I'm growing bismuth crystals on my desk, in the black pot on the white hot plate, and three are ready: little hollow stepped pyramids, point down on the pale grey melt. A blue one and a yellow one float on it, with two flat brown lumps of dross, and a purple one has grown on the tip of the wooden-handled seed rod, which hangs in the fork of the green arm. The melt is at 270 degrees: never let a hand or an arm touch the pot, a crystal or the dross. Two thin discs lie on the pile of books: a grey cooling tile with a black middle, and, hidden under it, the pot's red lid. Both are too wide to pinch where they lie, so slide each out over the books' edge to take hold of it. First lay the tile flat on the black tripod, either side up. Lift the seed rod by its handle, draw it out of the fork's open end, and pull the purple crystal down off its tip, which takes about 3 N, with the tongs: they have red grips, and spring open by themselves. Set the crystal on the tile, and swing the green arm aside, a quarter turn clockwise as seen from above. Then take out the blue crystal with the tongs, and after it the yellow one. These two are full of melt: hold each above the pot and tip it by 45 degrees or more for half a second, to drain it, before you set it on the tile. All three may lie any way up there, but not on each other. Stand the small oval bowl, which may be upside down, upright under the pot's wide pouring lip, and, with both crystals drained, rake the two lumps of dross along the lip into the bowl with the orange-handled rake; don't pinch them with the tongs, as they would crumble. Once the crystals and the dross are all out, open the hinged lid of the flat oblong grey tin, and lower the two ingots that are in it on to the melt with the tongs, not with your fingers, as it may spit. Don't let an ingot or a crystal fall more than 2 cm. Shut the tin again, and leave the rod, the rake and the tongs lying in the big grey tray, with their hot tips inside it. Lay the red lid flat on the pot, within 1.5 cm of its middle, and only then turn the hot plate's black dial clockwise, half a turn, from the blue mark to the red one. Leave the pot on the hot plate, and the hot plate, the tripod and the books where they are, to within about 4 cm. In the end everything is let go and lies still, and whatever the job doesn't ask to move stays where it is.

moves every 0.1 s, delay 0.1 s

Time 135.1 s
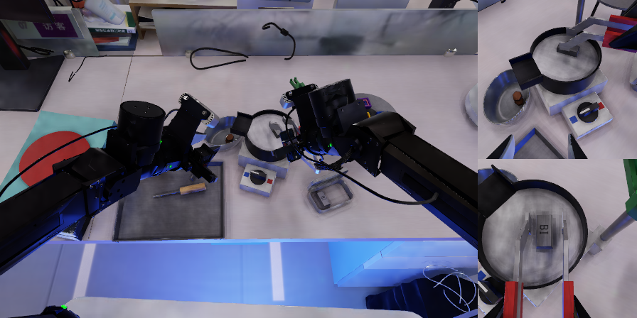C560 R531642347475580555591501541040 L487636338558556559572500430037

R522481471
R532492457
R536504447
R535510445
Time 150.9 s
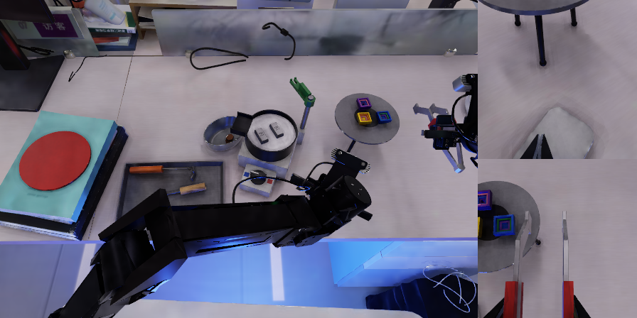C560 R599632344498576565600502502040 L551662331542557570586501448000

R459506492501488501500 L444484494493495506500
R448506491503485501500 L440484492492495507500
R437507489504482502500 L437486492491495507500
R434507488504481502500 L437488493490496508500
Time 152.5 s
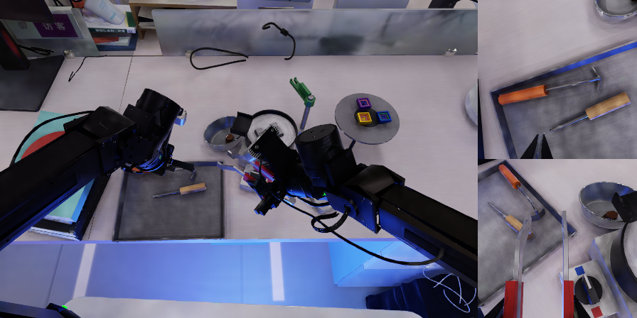C560 R502650325437567539556504583040 L452648337491590544594522475000

R435516484504482504500 L435499500489497508500
R435516484504482504500 L435499501489497508500
R435517483504482504500 L436500501488497507500
R436517482505482503500 L436501501489497507500
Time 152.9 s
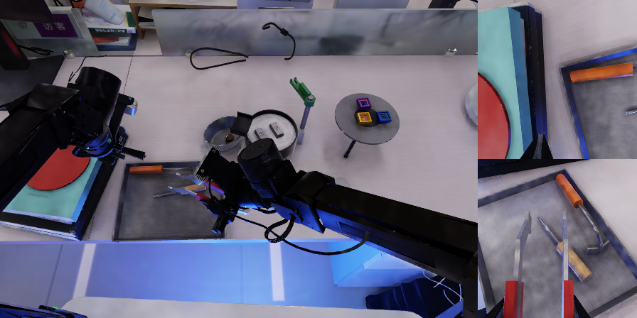C560 R474660319426564523532503595040 L423646339477592531593530480000

R445517483504485503500 L436503501489497507500
R454517486503487503500 L436505501489497507500
R472520492502492503500 L435508502489497507500
R486524497502496502500 L435510502490497507500
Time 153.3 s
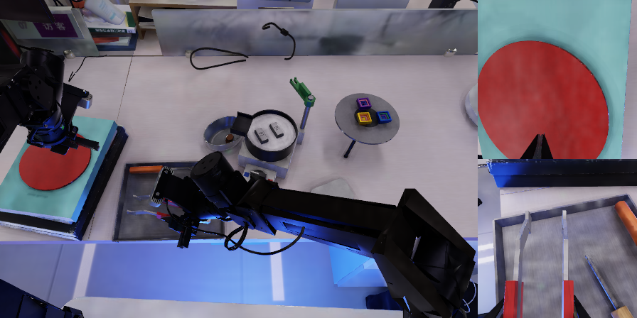C560 R459669315422562513517501598040 L398647341467592519592536483000

R495519500 L444511502491498506500
R498514500 L452512503492499505500
R498510500 L466510504494500503500
R499510500 L477509503496500502500
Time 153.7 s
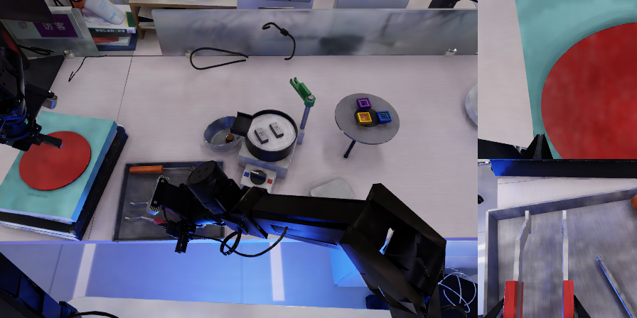C560 R458674315422561513517500599040 L383650342461591512590540483000

R500507500 L489505501
R500502500 L495504501
R499499500501500501511 L499504501
R500499499501500501511 L499504500
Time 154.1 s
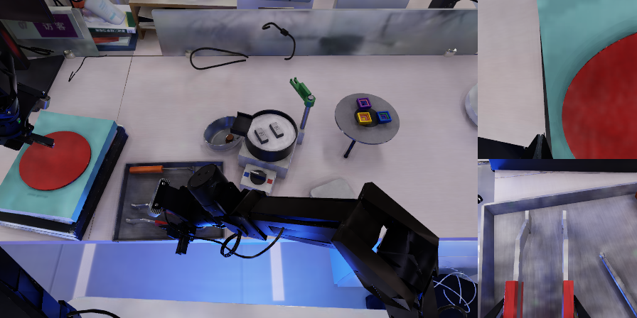C560 R458676315422561513517500599045 L380650343460591511589541482000

R500499500500500500506 L499504500
L499504500
L499504500
L499504500
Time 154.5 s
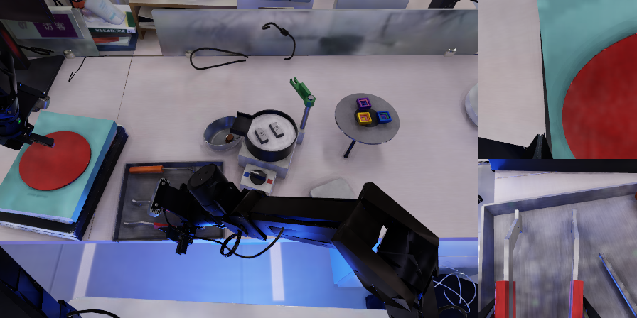C560 R458676315422561513517500599051 L380650343460591511589541482000

R500500499501500501517 L499504500
R500500499501500501517 L499503499
R500500500500500500510
hold
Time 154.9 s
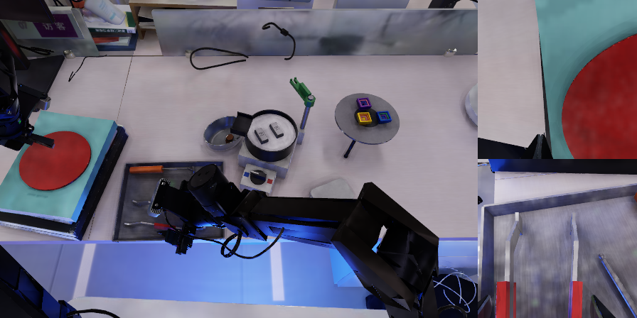C560 R458676315422561513517500599068 L380651343460591510589541482000

hold
hold
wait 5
R500489499 L500509500
R500478499 L500516500
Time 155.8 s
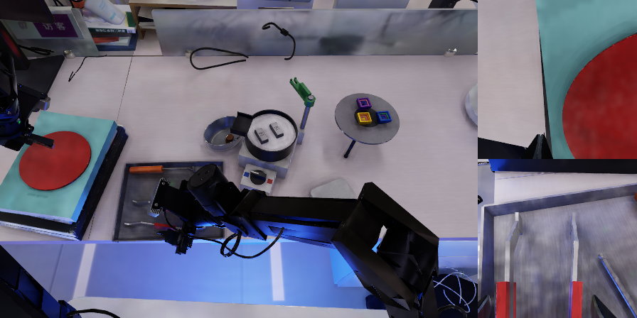C560 R459676315422562513517501599068 L380652343460591510589541482000

R499462502504499501500 L501519501
R497454505508497502500 L501518502
R493465514520493503493 L509511502
R489479522530489504493 L516504501
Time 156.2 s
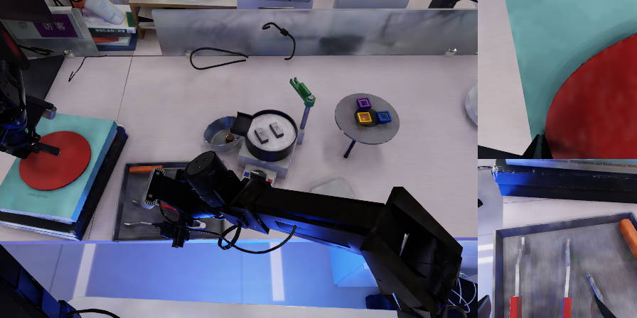C560 R456660317419557516510486598063 L380658342458590509588543482000

R485486528537487505488 L524504499
R481485531539487506492 L528506498500500497500
R480482531540487507488 L528506497500500496500
R481481531540487507492 L529506497500500495500
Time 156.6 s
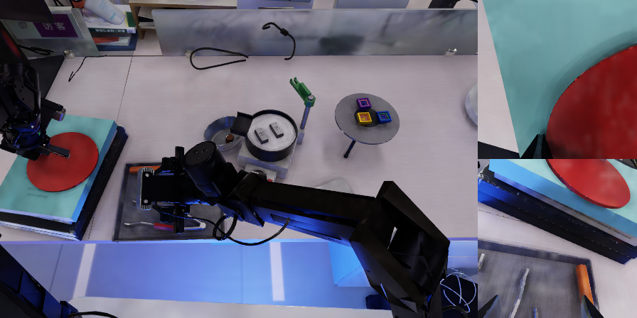C560 R450656328413543525496443582049 L386658342456589510587545483000

R483483529539486506488 L527499496500501494500
R483485526539486506491 L523491496499501495500
R480491518539486506489 L516478495502499494514
R476495512539486506493 L511467496505497494507
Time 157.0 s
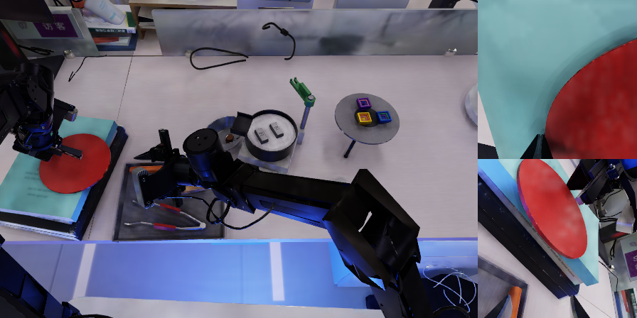C560 R445653337407528525488415551036 L393656341460591510589541481003

R469502502537486506494 L514453493515492489513
R464506494535487506500 L518446489521488485508
R469506491527491505500 L520446488523487483516
R477504491519494504500 L519451490522488484511
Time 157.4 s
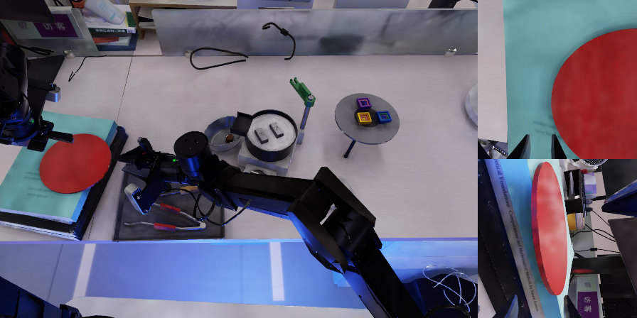C560 R433658336403515518487402511031 L398636338473592528596528500020

R489497497510497503500 L515467493516491487510
R496496500505499502500 L511476496511494491505
R500496502 L506489498505497495500
R500497502 L503494499502498498500
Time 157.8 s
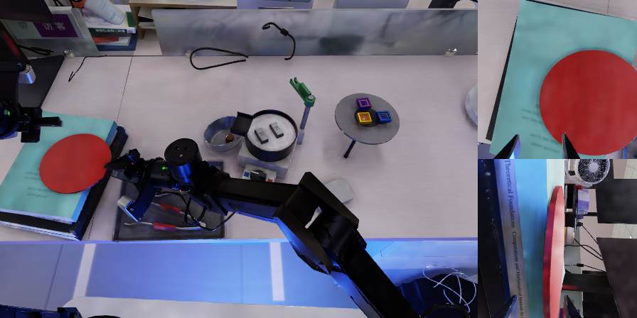C560 R430657335402512515488401502031 L402627336481590539598516512029

R500498502 L502497500
R500498501 L501497501
R500498501 L501498501
R500498502 L501498500
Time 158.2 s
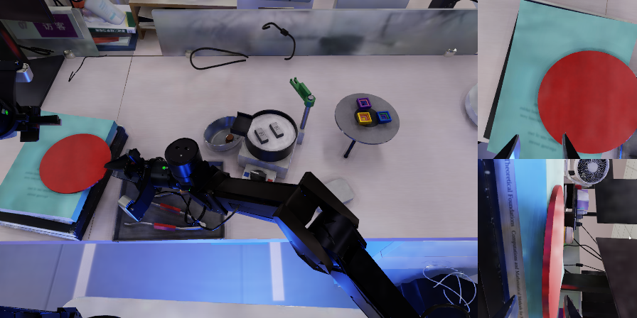C560 R430657335402512516488401502031 L402626336481590539598515513029

R500498502
R500498501
R500498501
R500498502
R500498502
R500498501
R500498501
R500498501
R500498501
R500498502
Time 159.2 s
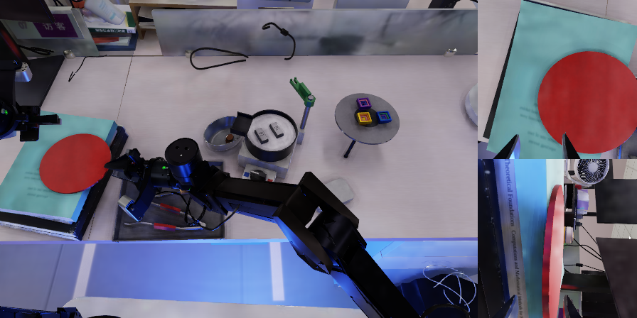C560 R430657335402511516489401502031 L402626336481590539598515513029

R500499502
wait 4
R494499503
R488499505
R491498504499500499489
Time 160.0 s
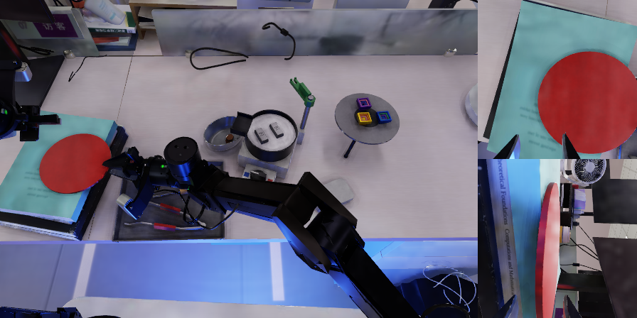C560 R428656337402510516490400501028 L402626336481590539598515513029

R497497501498500498489
R499495498499500499486
R500492498499500500491
R500491498500500500483
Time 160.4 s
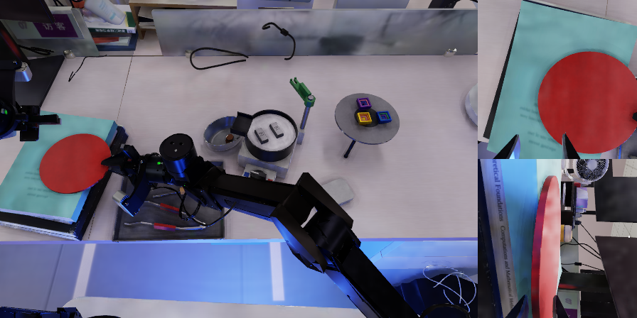C560 R427656337402511516489401502009 L402626336481590539598515513029

R500492499500500500487
R500494499500500500495
R500496499499500500495
R500496499499500500495
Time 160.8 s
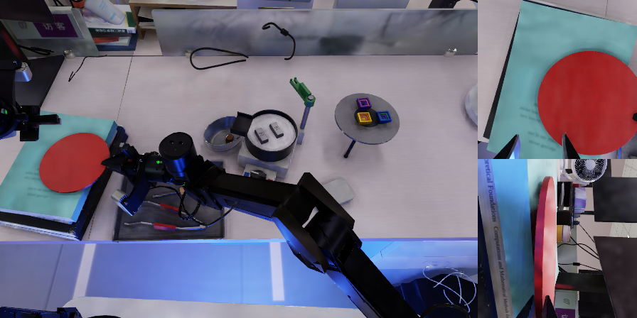C560 R427655337402511516489401502005 L402626336481590539598515513029

R500489499
R500481498
R500473498
R500468498
R500471499
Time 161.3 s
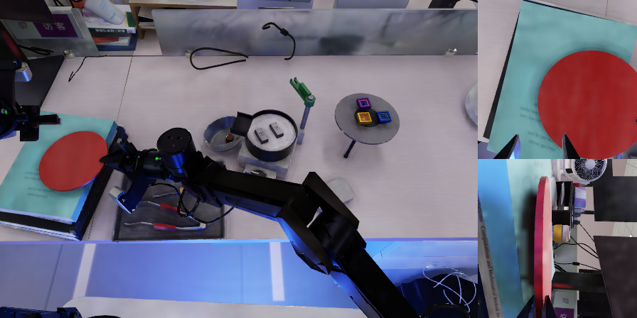C560 R427650337402513516487401503005 L402626336481590539598515513029

R499473499
R499481498
R500487498
R500488498
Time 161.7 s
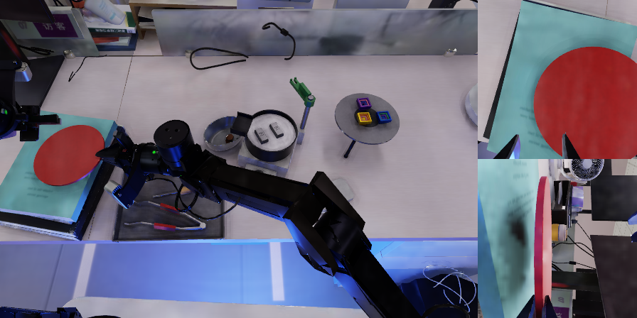C560 R427647337402513516487401503005 L402626336481590539598515513029

R500488499
R500488498
R500488498
R500488498
R500488498
R500488498
R499490499
R499495499
